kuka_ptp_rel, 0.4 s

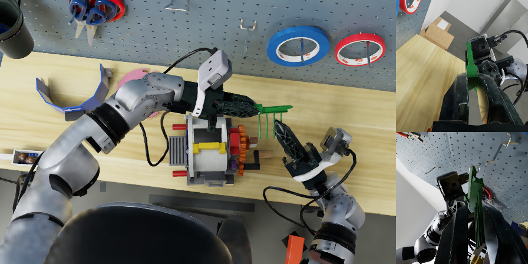R joints -18 -21 -19 28 55 43 74, 278 -138 206, 63 68 37, 50 1 -86, 13. L joints -60 23 -45 34 -62 24 -47, 298 -90 222, 1 -98 -20, -84 -11 53, 9. Camera 105 -19 811, 23 3 -97, 14 -99 0

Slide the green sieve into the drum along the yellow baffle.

R: PTP_REL {A1 0.68, A2 -1.23, A3 0.10, A4 1.80, A5 -0.55, A6 -0.77, A7 2.70}
R: GRIP(14.7)
L: PTP_REL {A1 -0.21, A2 0.05, A3 -0.15, A4 -0.26, A5 0.19, A6 0.23, A7 0.26}
L: GRIP(0.0)
